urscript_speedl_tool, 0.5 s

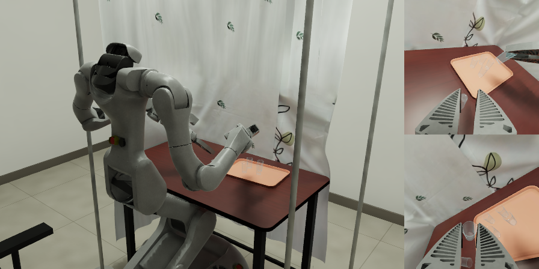R 195 723 1830, 16 47 87, 58 66 -47, 32. L 44 783 1898, 77 64 4, 29 -29 -91, 35. Camera 890, 0 34 94, 100 0 0

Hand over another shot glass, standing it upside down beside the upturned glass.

speedl(in_tool([-0.089, -0.090, -0.023, 0.75, 0.19, 1.02]), a=5) # right
rq_move(189) # right
speedl(in_tool([0.043, 0.054, -0.060, -0.70, 0.25, -1.04]), a=5) # left
rq_move(154) # left
